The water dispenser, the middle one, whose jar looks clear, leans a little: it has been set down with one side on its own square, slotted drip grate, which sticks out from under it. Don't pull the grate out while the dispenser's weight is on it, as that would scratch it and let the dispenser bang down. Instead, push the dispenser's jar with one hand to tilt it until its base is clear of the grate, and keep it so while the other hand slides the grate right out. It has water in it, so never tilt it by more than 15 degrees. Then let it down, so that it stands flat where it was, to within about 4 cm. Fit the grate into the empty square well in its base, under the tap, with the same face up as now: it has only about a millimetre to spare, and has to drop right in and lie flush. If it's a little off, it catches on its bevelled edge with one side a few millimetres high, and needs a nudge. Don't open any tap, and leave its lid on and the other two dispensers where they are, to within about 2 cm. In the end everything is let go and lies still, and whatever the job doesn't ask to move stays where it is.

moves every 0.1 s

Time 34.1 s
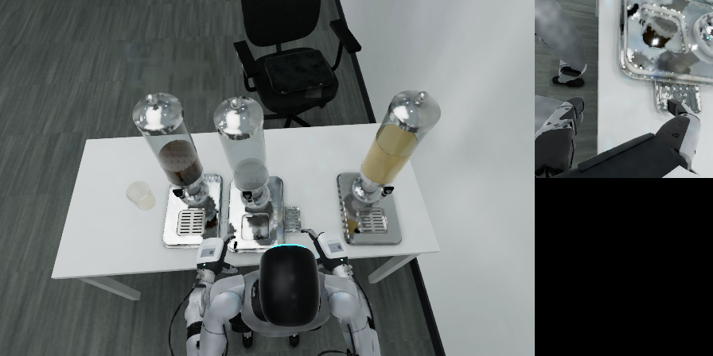C561 R530765329439577518495474596096e563725248 L471772325559579518486488598096e462723243

L512492500502507497500
L523484500503515494500
L532478500504520491493
L534476500504520490493
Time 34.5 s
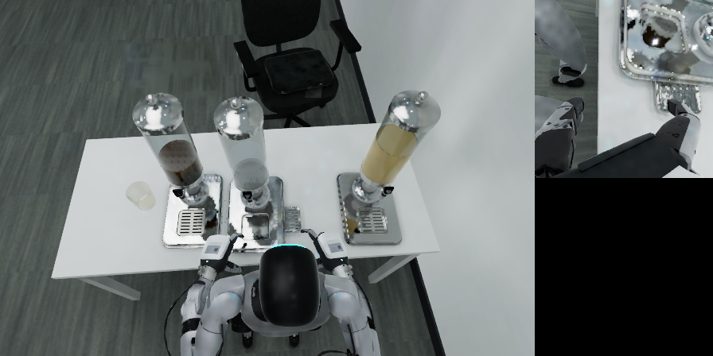C561 R530765329439577518495474596096e563725248 L478767325566575509503486599094e457723245

L535476500505520490493
L535476500505520490500
L524484499503513493500
L523483499502513493500
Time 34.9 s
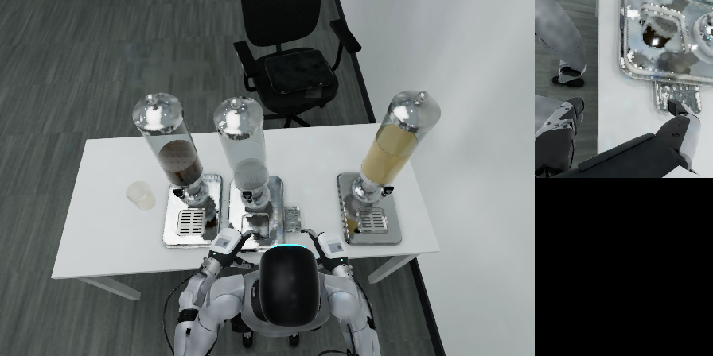C561 R530765329439577518495474596096e563725248 L489760325573569499522479595087e452724250

L527480499503515493500
L524482500503513494500
L525481499503512494489
L529478499504514494489
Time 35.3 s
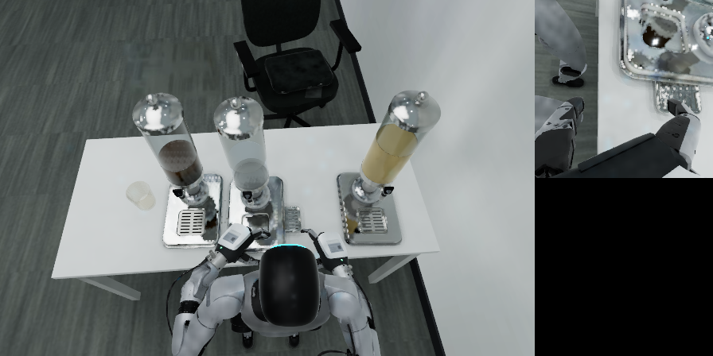C561 R530765329439577518495474596096e563725248 L497754326576564489535473590079e449726255

L528478500504513495500
L528477499504512495492
L530475499504511495491
L533473500505511495500
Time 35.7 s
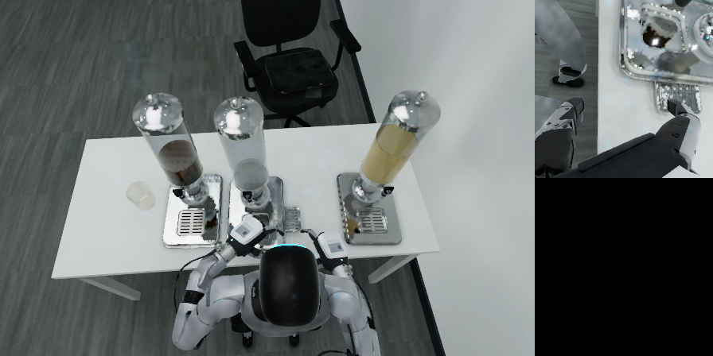C561 R530765329439577518495474596096e563725248 L507747326576562482547466582067e448729261

L524481499503508496500
L523480502503504497489
L526476505504501498489
L529472508506500499500
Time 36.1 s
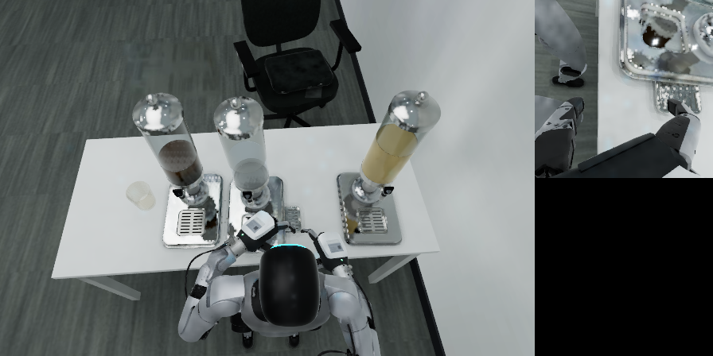C561 R530765329439577518495474596096e563725248 L516739328578560481550461577056e450733267

R500500501 L526476515506498502487
R500500502 L523479523506496504486
R500500503 L522480527506495505500
R501501503 L515488519504497504500
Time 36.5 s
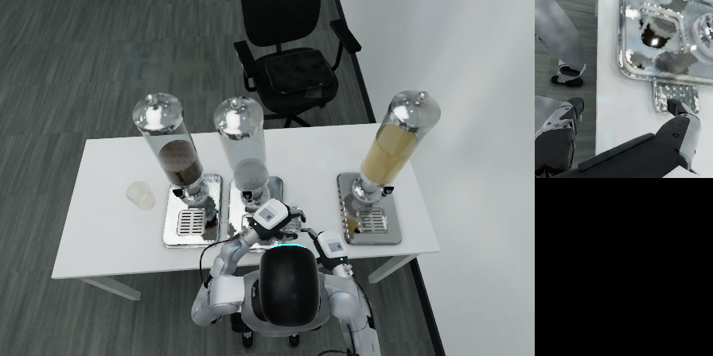C561 R530765330439577518494473596096e563725249 L524731336576564489548456576041e456739278

R501501504499500500495 L513491521503496505491
R501501505499500500495 L513490527504495507490
R501500506 L515485535506494507500
R501500505 L510493526504495506500e521501528
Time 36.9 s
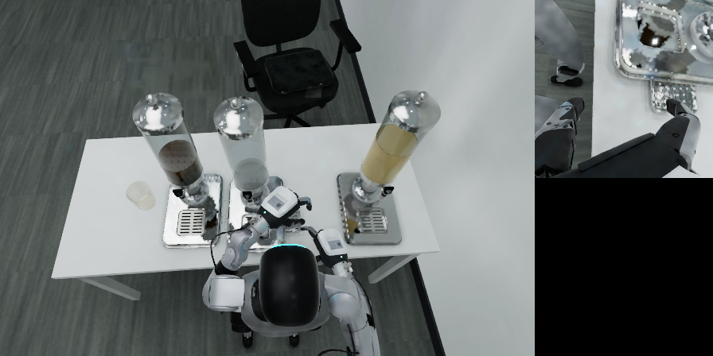C561 R530765332439577518494473596094e563726250 L529727345572569496548455576031e462740290

R501500506500500500496 L509496527503494507500e521498526
R501501509 L509495533503492508500
R502501511 L511491538504491510500
R502501512499500501495 L510494539504489510500
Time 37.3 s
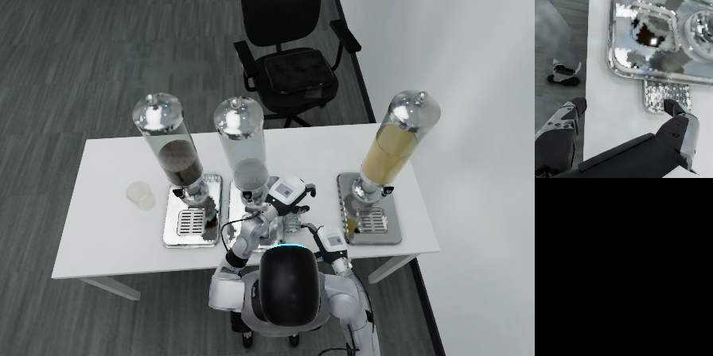C561 R530764335439577518494473596088e564728253 L533724356565576504545457578031e470738301

R502501513499500501495 L510495541504487511500
R502501511 L508497537503488510500
R503501512499501500496 L506496538503486510500
R503501513 L504496540503484510500
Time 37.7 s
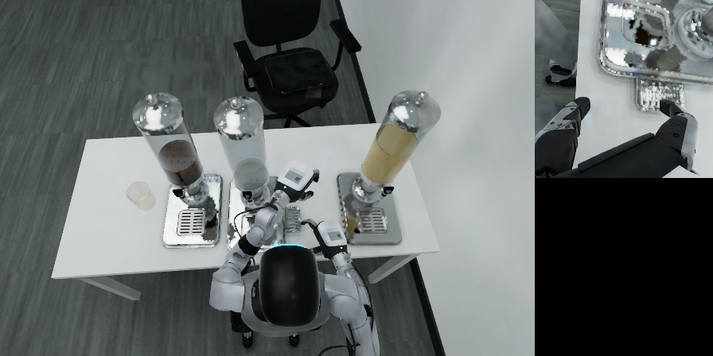C561 R531765339439577518495473596080e565731256 L536724369555582514539460583031e477734310

R502500512 L503495535504486508500
R502501511499499499500 L495495536503485506500
R502502511499498498500 L490493538502482504500
R502501509 L492490530503486502500
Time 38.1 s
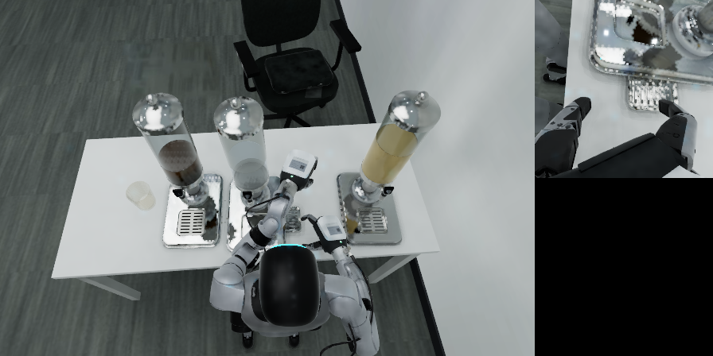C561 R531765343440578517493474596079e566733260 L535725381546586522527463589031e483729315

R503503509499496496494 L483491529502485502500
R503504510498493493494 L477490530502484502500
R502504509498493493500 L480487527502486501500
R501505509498490490500 L484489526502490501500
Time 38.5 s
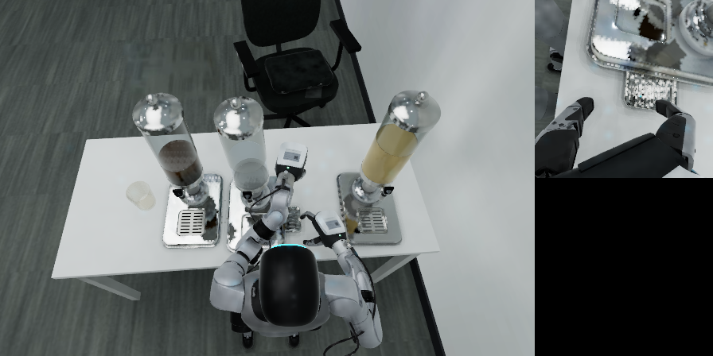C561 R531766346444582511484476596073e569733266 L528725389541587527512465593031e485726317

R502507511498487487500 L488489528503494501500
R503508512497485484500 L492488529503497501500
R504510510496485484500 L495489527503499501500
R504510509497485484495 L497489523503500501500
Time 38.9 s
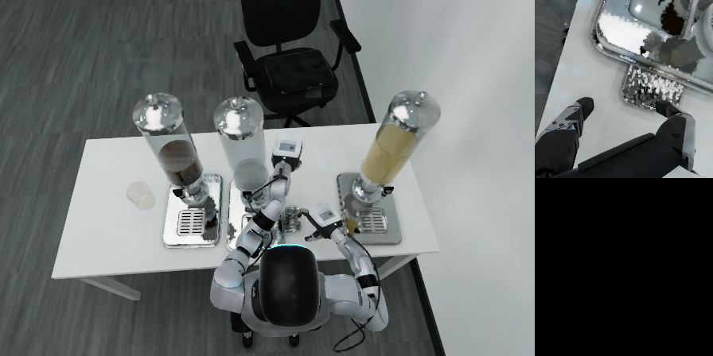C561 R531769350459591499463484591071e574733277 L525725398540587528508466594031e485722320

R505510509497485483495 L498489520504500501500
R505511509497485483500 L498488515504500501500
R506510510497485483500 L498486512504501501500
R507510511497485483500 L497484509505501501500
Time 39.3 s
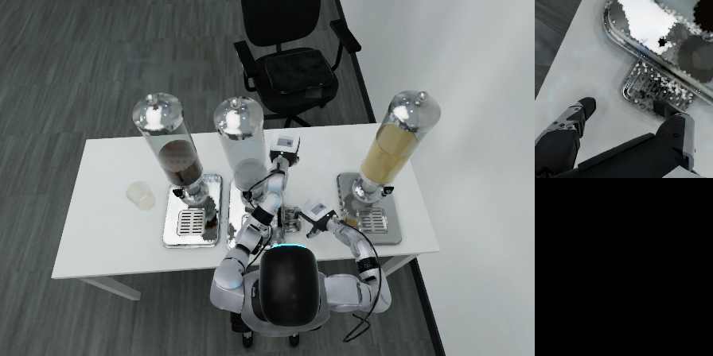C561 R531773352478597489442496582067e577730288 L523726402541587527508467594031e485720322

R508509511497485482500 L498484508505501501500
R508507509498489486500 L497484506505500501500
R508504508499492489500 L495485505505500502500
R507501507500497494500 L492482504505500502500
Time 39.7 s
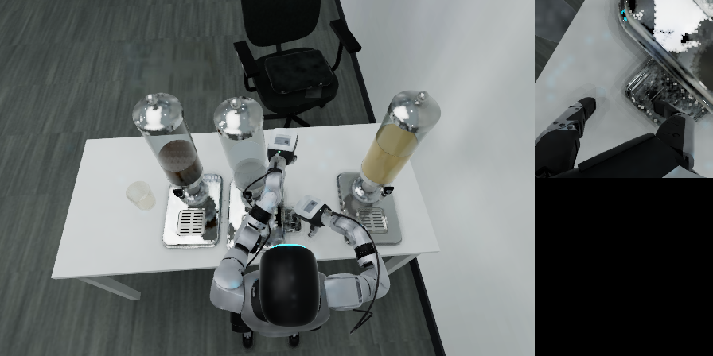C561 R531776352495598483430508571067e577728297 L521726403540587527508467594031e483719322

R507497508501500497500 L491481503505501501500
R507495508 L489480502504501501500
R506493509503501499500 L486479502504500501500
R506493510503501499500 L480477504505498501500
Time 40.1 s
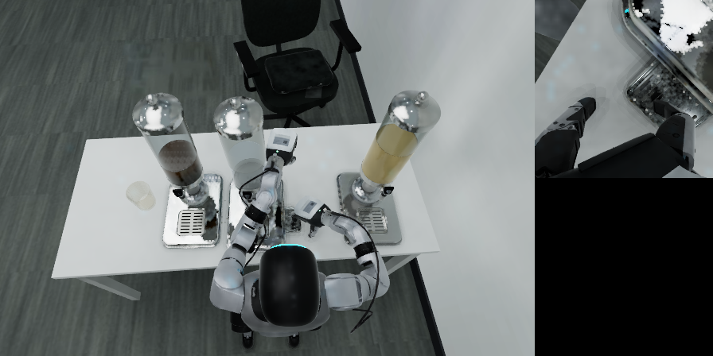C561 R531777352496598483430510570067e576728298 L520726402541588524514468594031e481720322

R506493510503502499500 L474474507506496500500
R505493510503502499500 L471474509505495500500
R505492510503502500500 L472475509505494500500
R505492510503502500500 L476477509505495500500
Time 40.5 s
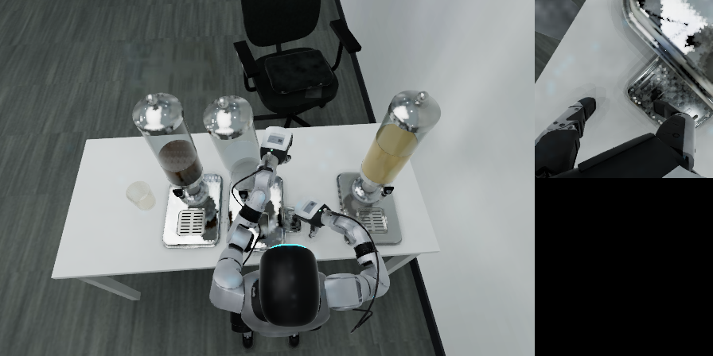C561 R532777352497598483430510571067e577728298 L516723401541588525514467593031e478720323

R505492510503502500500 L477477509505495499500
R505493510503502500500 L478478508505495500500
R505492510503502500500 L479479508505495500500
R505492510503502500500 L479479508505495500500
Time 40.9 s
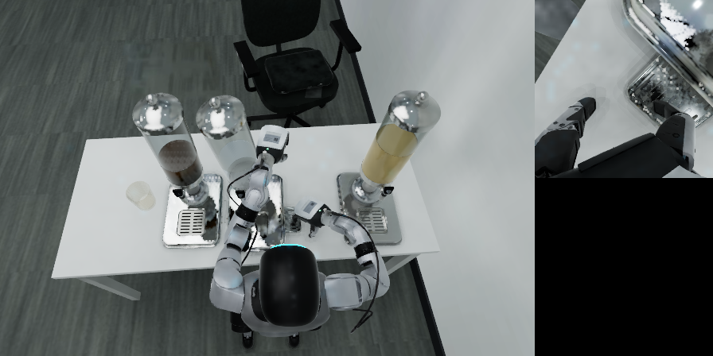C561 R532777352496598483430510571067e577728298 L513722401541588525514467593031e476720323

R505493510503502499500 L481479508505495500500
R505493510503502499500 L482480508505495500500
R505493510503502499500 L483481508505495500500
R504492509503501500500 L484481508505495500500
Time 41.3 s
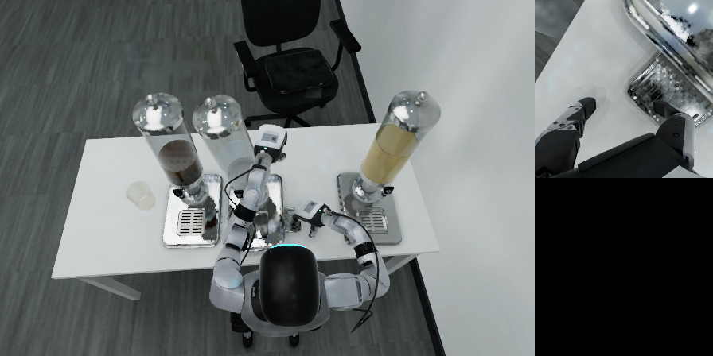C561 R532777352497598483430510571067e577728298 L512721402541588525514467593031e475720323

R504492509503501500500 L485482508505495500500
R504493508 L486482508504495500500
R504493509 L486482508504495500500
R504493509 L486482508504495500500
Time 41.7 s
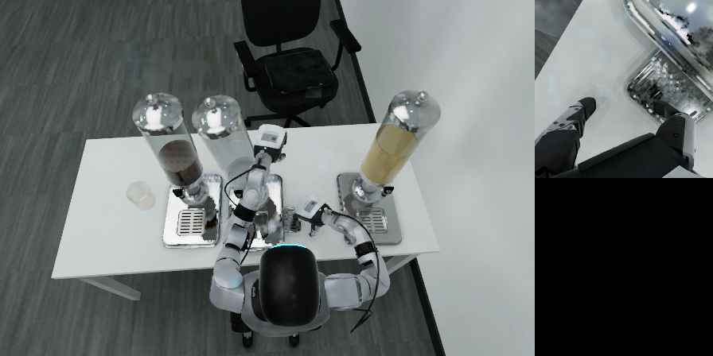C561 R532777353497599484430510571067e577728298 L512721401541588525514467593031e475719323

R503495507 L486482508505495500500
R502496505 L486482508505495500500
R502496505 L486482508505495500500
R502496505 L486482508505495500500
R502496505 L486482508505495500500
R502496505 L486482508505495500500
R502496505 L486482508505495500500
R502496504 L486482508505495500500
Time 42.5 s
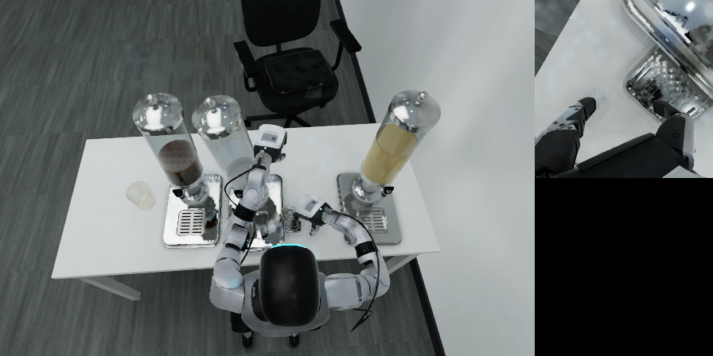C561 R533776354497599485430509571067e577728298 L512721401541588525514467593031e475719323

R501497503 L486482508505495500500
R500498502 L486482508505495500500
L486482508505495500500
R500500500 L500500500500500500500
hold
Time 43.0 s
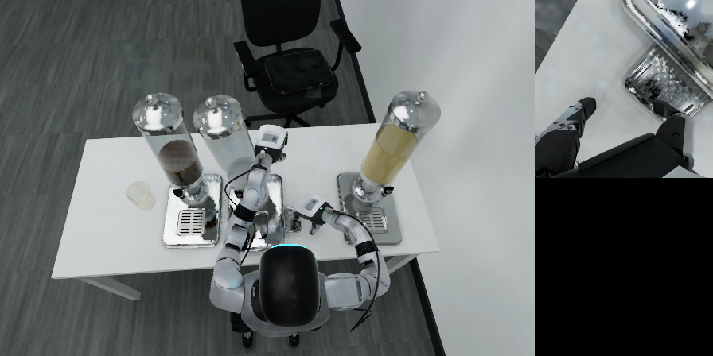C561 R533776354497599485431508571067e577728298 L513721401542588524516467593031e475720323

L496497502
L490496504500496500500
L486494506501495500500
L486494506501494500500
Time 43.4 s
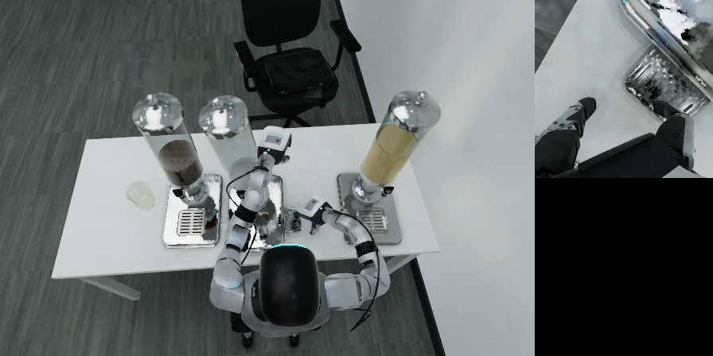C561 R533776354497599485431508571067e577728298 L515722400542588523519467593031e476720322

L486494506501494500500
L485494507501494500500
L484494507501494500500
L484494507501494500500
R500503500 L484494507501494500500
R499506500 L484494507501494500500
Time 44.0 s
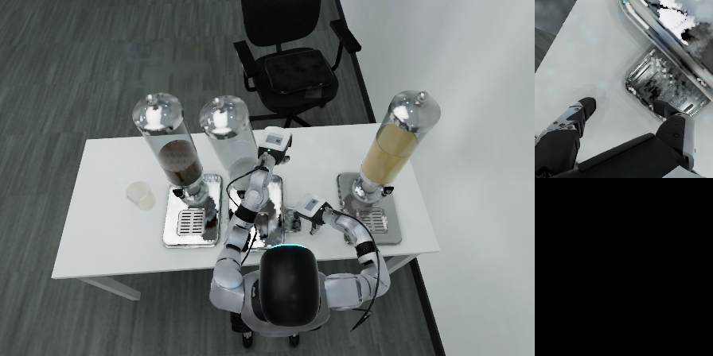C561 R533776354497599486431508572067e577728298 L516722400542588523519467593031e476720322

R499509500 L484494507501494500500
R498510498 L484494507501494500500
R499511498 L484494507501494500500
R499511498 L484494507501494500500
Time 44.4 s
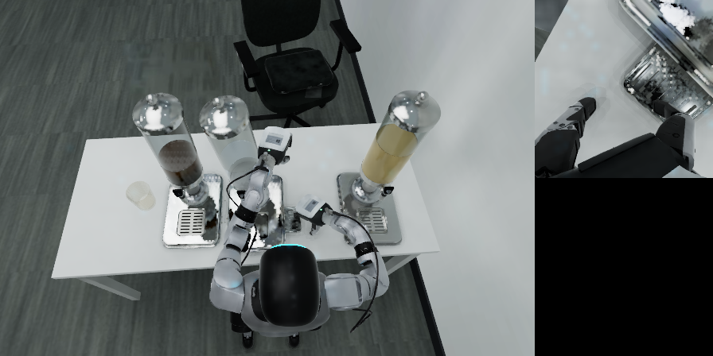C561 R533779355497599486431508572067e576728298 L516722400542588523519467592031e476720322

R499511498 L484494507501494500500
R498510498 L484494507501494500500
R499510497 L484494507501494500500
R501510495497500498500 L484494507501494500500
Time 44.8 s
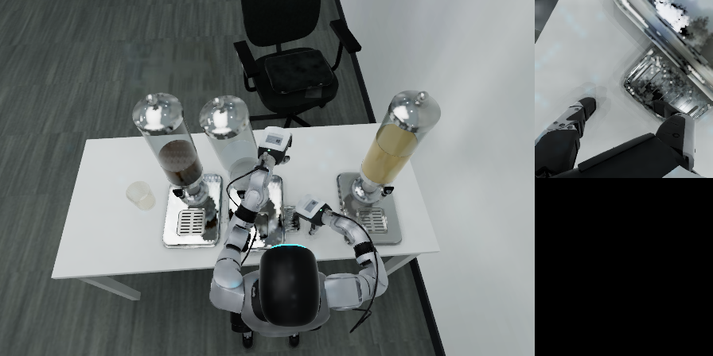C561 R532780356494599488431505572067e576729298 L516722400542588523519467592031e476720322

R508510490497501498500 L484494507501494500500
R514509485496502498500 L484494507501494500500
R523509478496504497500 L484494507501494500500
R530509474496505496500 L484494507501494500500
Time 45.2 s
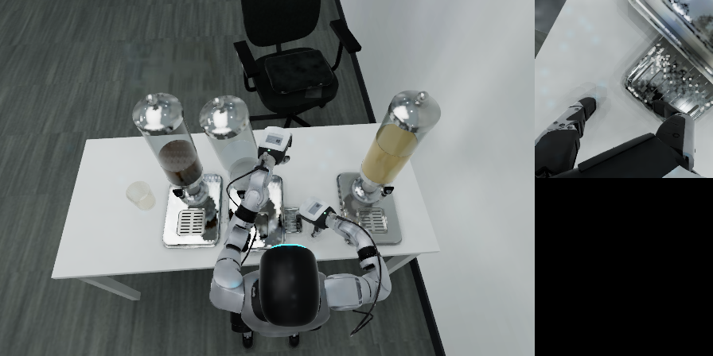C561 R536780353492599489433503574067e578728294 L516722400542588523519467592031e476720322

R531508472496505497500 L484494507501494500500
R530508471496505497500 L484494507501494500500
R529508468496505497500 L484494507501494500500
R528508464496505497500 L484494507501494500500
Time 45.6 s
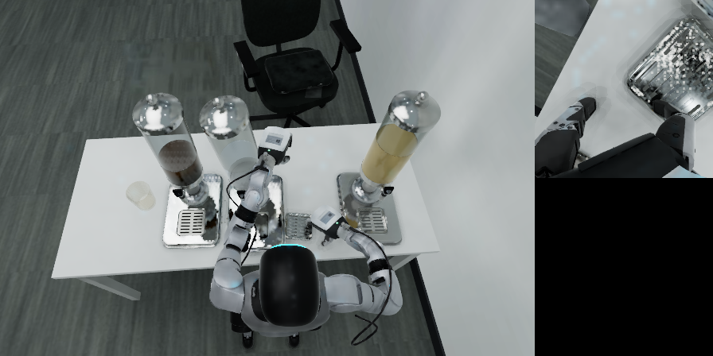C561 R545780345491599490438503579067e582725284 L516722400542588523519467592031e476720322

R528508462496505496500 L484494507501494500500
R526508462495505496500 L484494507501494500500
R520508472495503496500 L484494507501494500500
R518508474495503497500 L484494507501494500500
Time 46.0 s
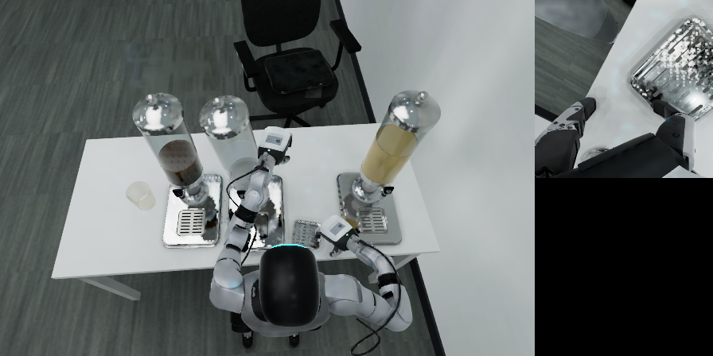C561 R552779336491599490442503582067e584720274 L516722400542588523519467592031e476720322

R518509474495503497500 L484494507501494500500
R515508477496502497500 L484494507501494500500
R510507483496501497500 L484494508501494500500
R507506487496500497500 L484494507501494500500
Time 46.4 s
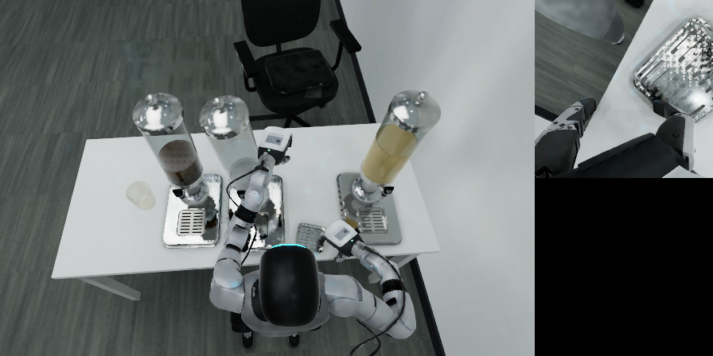C561 R555779332491599490445503583067e585718270 L516722400542588523519467592030e476720322

R506502488495500497500 L484494507501494500500
R505497490495500497500 L484494507501494500500
R503491491496500498500 L484494507501494500500
R501485494 L484494507501494500500
